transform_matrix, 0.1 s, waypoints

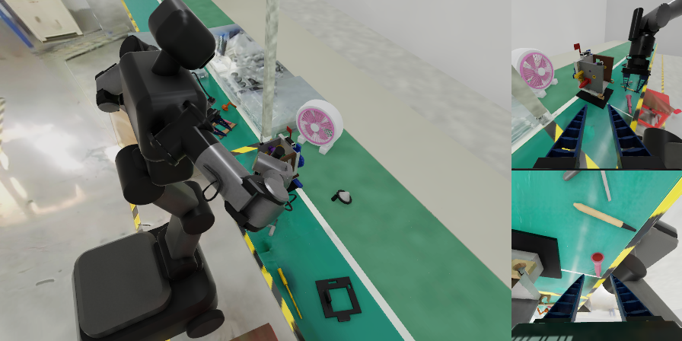R 205 -150 70, -14 38 -91, -93 -36 -1, 49. L 229 112 199, 56 -78 -27, -81 -59 2, 38. Camera -130 -892 1081, 31 62 -73, 90 -43 1
right matrix: 0.337 -0.931 -0.138 0.205 -0.850 -0.364 0.382 -0.150 -0.406 -0.012 -0.914 0.070; gripper: 0.049
left matrix: 0.178 -0.810 0.559 0.229 -0.209 -0.586 -0.783 0.112 0.962 0.022 -0.274 0.199; gripper: 0.038

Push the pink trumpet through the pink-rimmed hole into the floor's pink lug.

right matrix: 0.336 -0.932 -0.139 0.202 -0.851 -0.363 0.379 -0.148 -0.403 -0.009 -0.915 0.062; gripper: 0.047
left matrix: 0.178 -0.810 0.558 0.228 -0.210 -0.586 -0.783 0.112 0.961 0.022 -0.275 0.198; gripper: 0.039
